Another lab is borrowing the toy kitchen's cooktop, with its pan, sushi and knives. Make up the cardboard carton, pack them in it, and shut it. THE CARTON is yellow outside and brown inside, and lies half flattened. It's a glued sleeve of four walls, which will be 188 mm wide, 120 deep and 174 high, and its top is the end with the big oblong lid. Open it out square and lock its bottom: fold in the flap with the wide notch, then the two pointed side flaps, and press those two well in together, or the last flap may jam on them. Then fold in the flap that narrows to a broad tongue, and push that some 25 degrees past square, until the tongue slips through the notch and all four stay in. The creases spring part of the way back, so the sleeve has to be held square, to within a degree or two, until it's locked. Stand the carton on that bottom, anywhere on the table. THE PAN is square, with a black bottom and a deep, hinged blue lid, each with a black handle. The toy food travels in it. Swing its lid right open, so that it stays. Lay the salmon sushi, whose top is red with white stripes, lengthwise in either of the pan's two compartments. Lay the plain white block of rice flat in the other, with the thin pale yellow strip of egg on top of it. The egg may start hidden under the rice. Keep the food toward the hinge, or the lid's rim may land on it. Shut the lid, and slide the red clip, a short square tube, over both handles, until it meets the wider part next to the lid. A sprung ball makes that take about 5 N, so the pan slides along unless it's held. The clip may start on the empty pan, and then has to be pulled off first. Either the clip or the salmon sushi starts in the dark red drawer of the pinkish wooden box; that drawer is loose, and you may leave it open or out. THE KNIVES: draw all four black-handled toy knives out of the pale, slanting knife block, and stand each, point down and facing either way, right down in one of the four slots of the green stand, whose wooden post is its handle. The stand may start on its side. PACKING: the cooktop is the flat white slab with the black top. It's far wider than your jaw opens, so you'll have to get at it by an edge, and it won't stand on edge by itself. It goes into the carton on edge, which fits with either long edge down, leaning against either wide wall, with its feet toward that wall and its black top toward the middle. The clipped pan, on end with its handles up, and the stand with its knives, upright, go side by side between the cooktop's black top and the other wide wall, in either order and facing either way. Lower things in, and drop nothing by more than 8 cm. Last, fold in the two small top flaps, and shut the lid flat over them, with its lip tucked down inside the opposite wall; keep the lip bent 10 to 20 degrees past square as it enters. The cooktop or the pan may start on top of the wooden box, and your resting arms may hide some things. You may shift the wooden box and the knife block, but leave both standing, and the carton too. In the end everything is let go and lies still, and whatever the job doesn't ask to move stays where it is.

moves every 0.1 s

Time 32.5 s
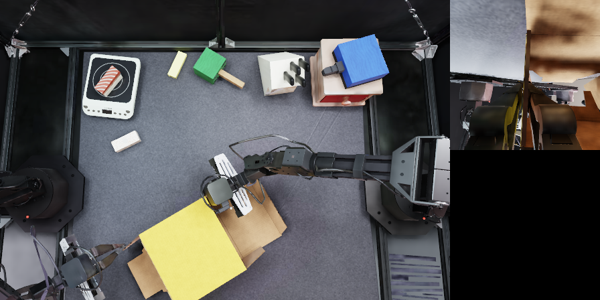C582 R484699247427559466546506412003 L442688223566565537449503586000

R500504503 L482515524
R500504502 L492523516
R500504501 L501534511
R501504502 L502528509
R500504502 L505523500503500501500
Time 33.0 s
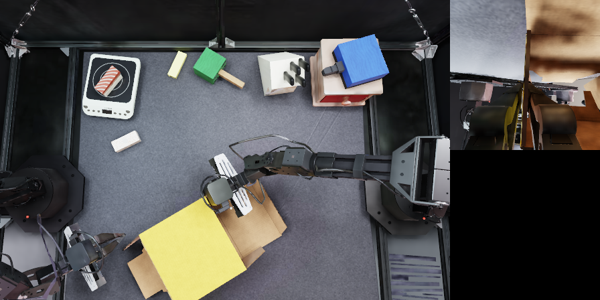C582 R484699247427559466546506412003 L440698226567565536449503586000

R500503503 L508520489
R501505502 L514515479
R500504502 L519508472
R500504503 L527502475
R500504502 L532500480
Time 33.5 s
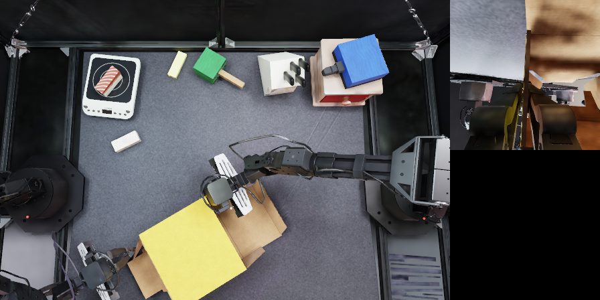C582 R484699246427559466547506412003 L447703216566565537450502586000

R500504502 L537500491
R500504503 L541499498
R500504504 L541498509
R499504504 L540500518
R500504504 L528498514
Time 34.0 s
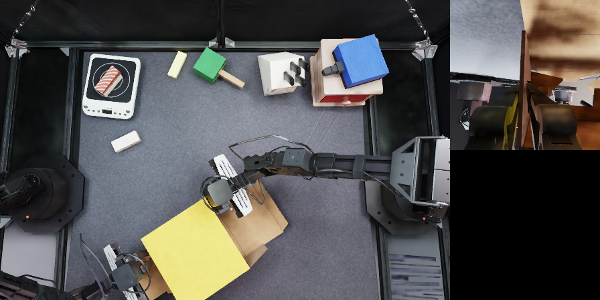C582 R484699246427559465547506412003 L462703216566565537450502586000

R500504502 L515498508
R500502503 L506498504
R500504504 L504498505
R500504503 L503498506
R500504502 L503498506
R500504503 L493491496
R500503502 L483484488
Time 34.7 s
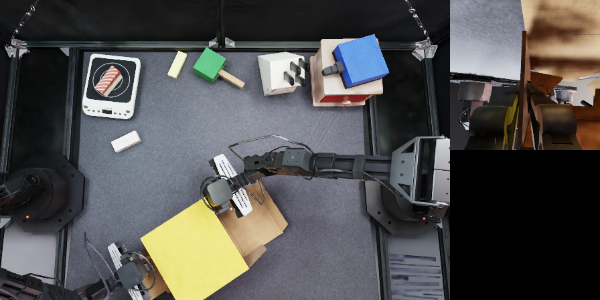C582 R484699246427559466547506412003 L463703216566565538449501586000

R500504503 L479480482
R500504503 L478478475
R500503504 L480477472
R500503503 L484477474
R500504504 L495480470
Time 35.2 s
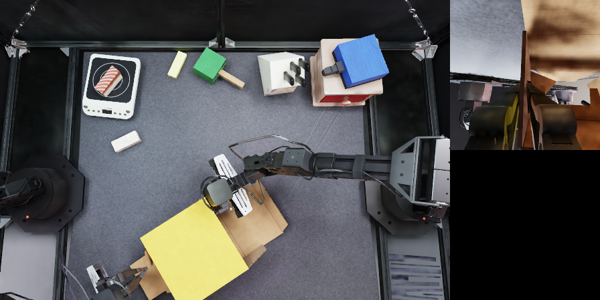C582 R484699246427559466547506412003 L455695205566565538450501586000

R500504503 L506481467
R501504502 L513483464
R501504502 L510489473
R501503503 L510490473499500500500
R501504503 L512490470
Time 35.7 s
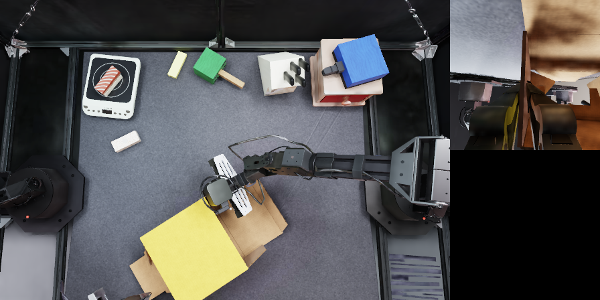C582 R484699246427559466547506412003 L459690192566565538449502586000

R501503503 L513488466
R501504503 L510490473
R501504502 L510494479
R501503503 L510497481
R500503502 L510498484
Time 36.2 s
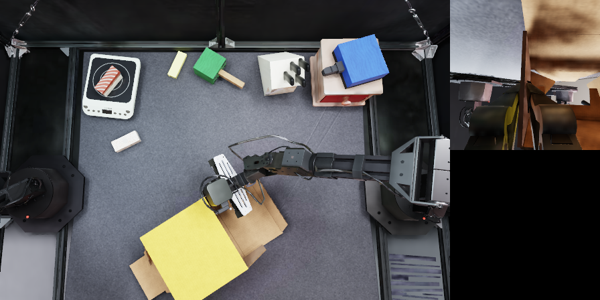C582 R484699246427559466547506412003 L464688181566565537449502586000

R501503503 L508499487
R501503503 L507498490
R501503503 L506498492
R501504503 L505497492
R501503502 L506497493
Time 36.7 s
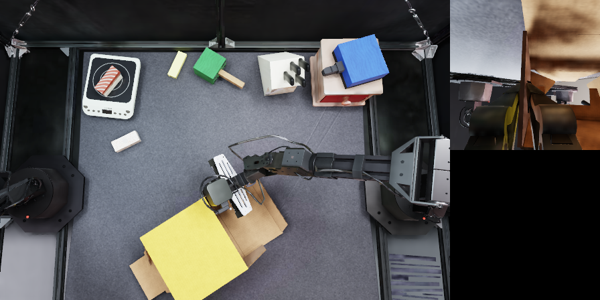C582 R484699246427559466547506412003 L466690177566565537450502586000

R501503502 L505497493
R501503503 L506496496
R501504502 L504495499
R501503502 L503496501
R501504502 L502496501
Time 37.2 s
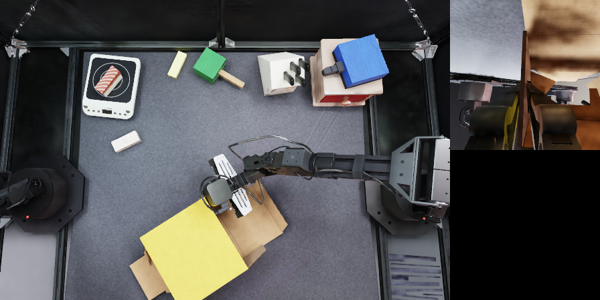C582 R484699246427559466546506412003 L467690175566565537450502587000

R501503503 L503495501
R501503503 L502496501
R501503502 L502496502
R501503504 L502495501
R501503502 L502495501
R501504503 L502495500
R502504503 L502495502
R501504502 L502494501
R501504503 L502495501
R501503503 L502495501
R502505502 L503494502
R501504503 L502495501
R501504502 L503495502
R501503503 L502495502
R501503502 L502495501
R501504503 L502495501
R501503502 L502495501
R502504502 L502494501
R501504502 L502495502
R501504502 L502495501
R501504502 L503495501
R501503502 L502496501
R501502503 L509508499
R500502503 L515523496
R501503504 L511529504
R501503503 L503528513
R501504502 L490519525
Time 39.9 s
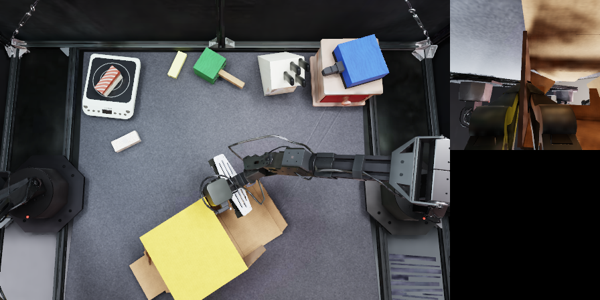C582 R484699246427559466546506412003 L469700176566565537450502586000

R501502502 L481513533
R501504502 L485503539
R501504503 L490496540
R501503502 L502495542
R501504502 L513495543
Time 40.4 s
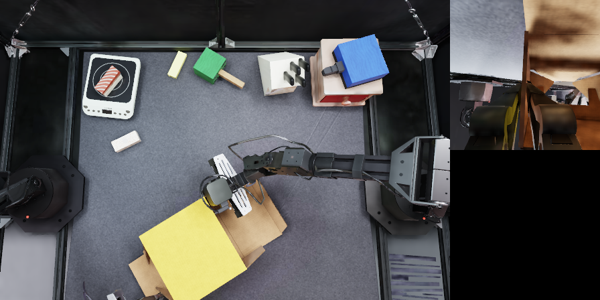C582 R484699246427559466546506412003 L465703191566565537451501587000

R502504503 L525496541
R502503502 L532496535
R501503502 L524496525
R501502502 L513496517
R502503502 L504496509
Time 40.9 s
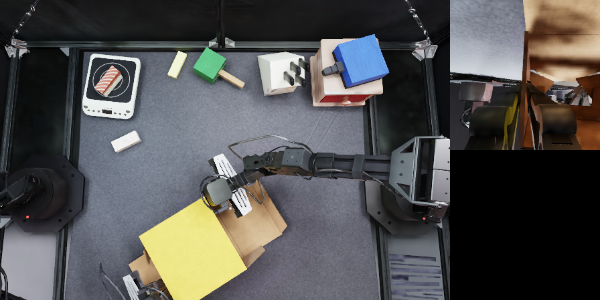C582 R484699246427559466546506412003 L473704199566566537450502587000

R501503501 L502496507
R501503502 L502496508
R501503502 L502496508
R501503502 L490493504
R501503502 L479490501
R501503502 L469486496
R502504502 L464486492
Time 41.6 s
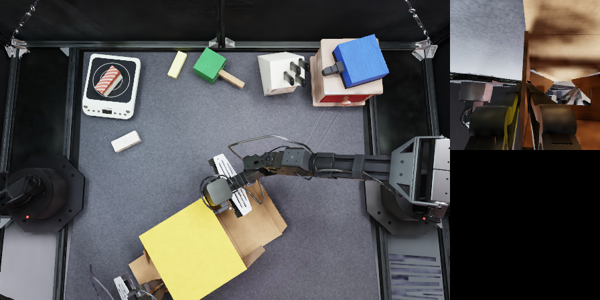C582 R484699246427559466546506412003 L467701199566565538449501586000

R502503501 L463487492
R501503502 L464488494
R500498500501500496498 L468481497499499499540
R497491499503500492498 L471474500500499499540
R495484498507499491498 L473470503500499500540
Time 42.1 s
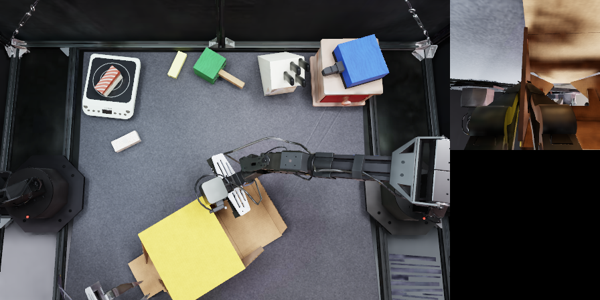C582 R484699247431565467545502411003 L454694195566565538449502586037

R493478497509498491498 L474469504500500500524
R491472497510497492498 L482480503500500501511
R491469496510497492498 L491490504
R486465494511496490498 L496497504
R484463493512496488498 L498497504
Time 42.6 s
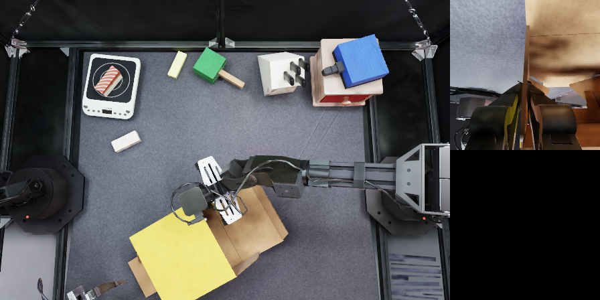C582 R481691245445580474545502411003 L448688195566565538449502586054

R482463491513496486498 L498497503
R481466490514497484498 L499498503
R487476493510498490498 L499498503
R494485495505498497498 L498497503
R502500502498499508498 L498498503
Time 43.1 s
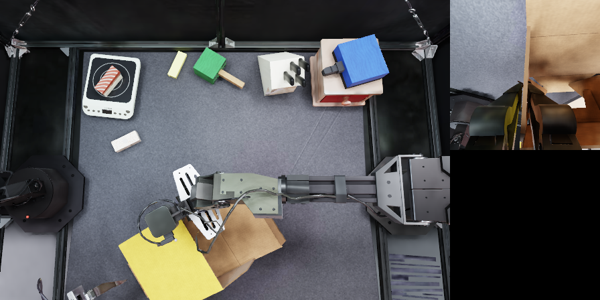C582 R476683242460590483549505413003 L448688195566565538449502586054

R508510506494499515498 L499499503
R514514511491501519498 L498498503
R515513512490502520498 L498497502
R514516511491503517498 L498499503
R512519510493504512498 L498498503
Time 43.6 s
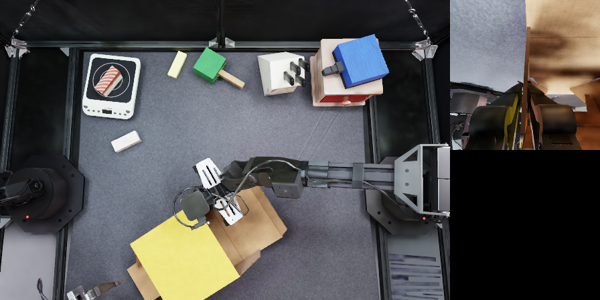C582 R481694244441576471550506414003 L448688195566565538449502586054

R508512507495504507498 L498497502
R506509506496503506498 L500506504498501502500
R506512507496503506498 L503511506497500504500
R506514506496503505498 L503514507497500506500
R506512506497503502498 L503510509498499505500
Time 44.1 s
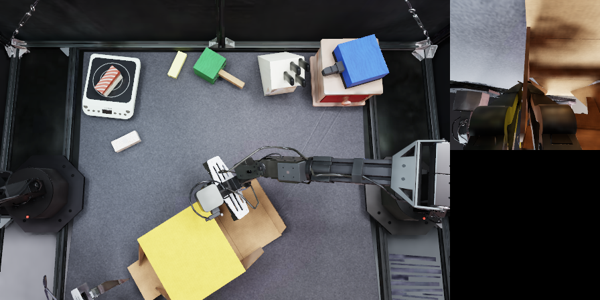C582 R483699246434568469548507413003 L449692195563569535450503586054

R504506506498503500498 L502509507498500504500
R504504505 L502509507499500503500
R504505504 L503509507499500503500
R503504504 L502509507499500504500
R504505504 L502510508499499504500
